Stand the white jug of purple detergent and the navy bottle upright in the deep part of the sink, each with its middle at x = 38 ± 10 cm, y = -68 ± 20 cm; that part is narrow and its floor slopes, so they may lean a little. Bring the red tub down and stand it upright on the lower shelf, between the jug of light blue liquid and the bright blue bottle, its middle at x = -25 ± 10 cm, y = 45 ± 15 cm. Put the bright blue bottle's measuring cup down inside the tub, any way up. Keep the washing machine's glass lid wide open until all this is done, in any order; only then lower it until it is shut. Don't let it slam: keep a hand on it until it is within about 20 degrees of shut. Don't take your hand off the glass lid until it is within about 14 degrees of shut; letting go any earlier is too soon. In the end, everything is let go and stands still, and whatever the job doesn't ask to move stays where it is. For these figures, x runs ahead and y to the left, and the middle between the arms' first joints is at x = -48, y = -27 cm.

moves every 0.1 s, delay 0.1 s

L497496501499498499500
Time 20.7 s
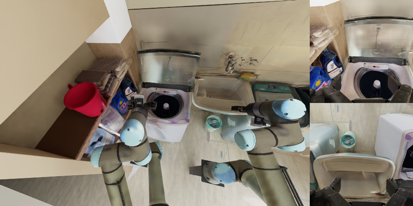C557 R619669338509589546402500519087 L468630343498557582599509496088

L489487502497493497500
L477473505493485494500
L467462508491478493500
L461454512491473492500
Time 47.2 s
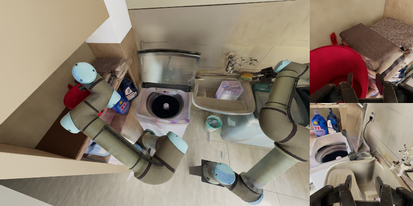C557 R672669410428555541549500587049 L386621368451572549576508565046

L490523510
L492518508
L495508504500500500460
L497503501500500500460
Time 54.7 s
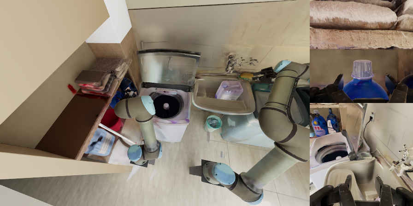C557 R672669410428555541549500587049 L393689402407496537537500593080

hold
hold
L489500504
L479500508500499501500
L469500512501498501500
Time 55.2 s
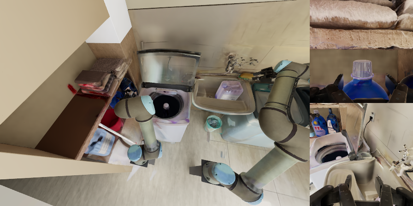C557 R672669410428555541549500587049 L389689403407496537537501593080

L468500513501498502500
L467499513
L468499513501498502500
L475500510
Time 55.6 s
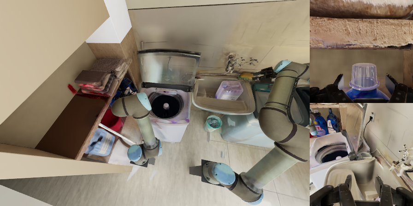C557 R672669410428555541549500587049 L378689408406494535535500594080

L481500507
L491500503500500500460
L497500502500500500460
L500500501500500500460
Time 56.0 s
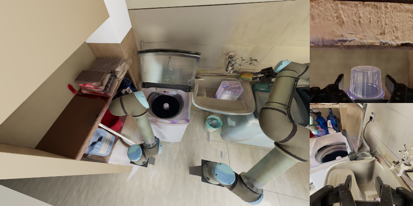C557 R672669410428555541549500587049 L373689409406493534534500594062

L500500501500500500460
L499500500500500500460
L499500500500500500460
L500500500500500500460
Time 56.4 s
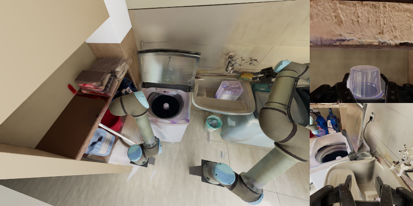C557 R672669410428555541549500587049 L373689410406493534534500594058

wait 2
L500493500
L500487500
L500482500
L500482500
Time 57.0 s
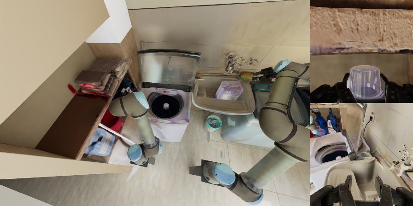C557 R672669410428555541549500587049 L373686410406493534534500594058

L502490486
L503495471
L505501457500501499490
L505501454
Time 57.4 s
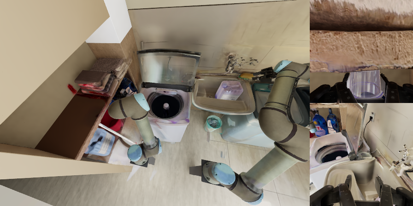C557 R672669410428555541549500587049 L374684401406494534534501594058

L501510451499503497490
L496518451498503495490
L489529452497504492490
L487535455497504491490
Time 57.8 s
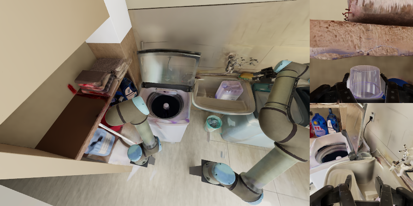C557 R672669410428555541549500587049 L373690384407500537537501593058

L481542462495504487490
L479546468493503484490
L475548475491501479490
L475550477490500478490
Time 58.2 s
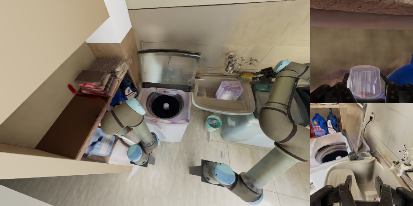C557 R672669410428555541549500587049 L366707371411521540541501591058

L475549481490498476490
L476550482490496475490
L478548485490494474490
L479548486490494475490
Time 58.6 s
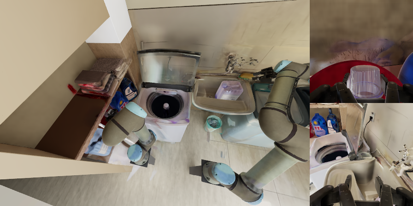C557 R672669410428555541549500587049 L357726364421553531537500593058

L486547490491496478490
L491548493493498482490
L498545497494500484490
L500545498495500484490
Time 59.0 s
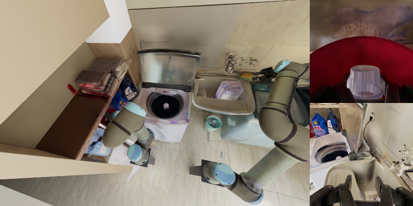C557 R672669410428555541549500587049 L353743361437574522533501594058

L503539500495500484490
L503536500494500484490
L504527500495500487490
L504523499496500489490
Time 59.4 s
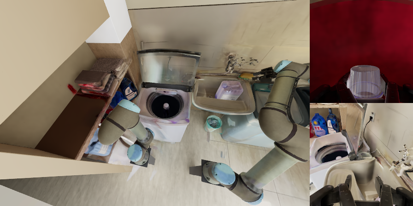C557 R672669410428555541549500587049 L354756361453587516534501594058

L503512499498500494515
L501505500499500498515
L500499501500500500515
L500499501501500501509
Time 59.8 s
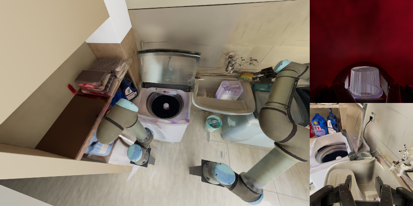C557 R672669410428555541549500587049 L355759360457589515533501594073

hold
hold
hold
hold
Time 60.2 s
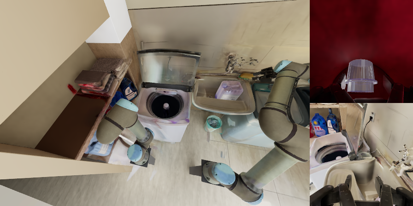C557 R672669410428555541549500587049 L355760361457589515533500594073

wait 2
L497488501502500505500
L494475502503500509500
L494462502505500515500
L495457501506500517500
L500451502507500519500
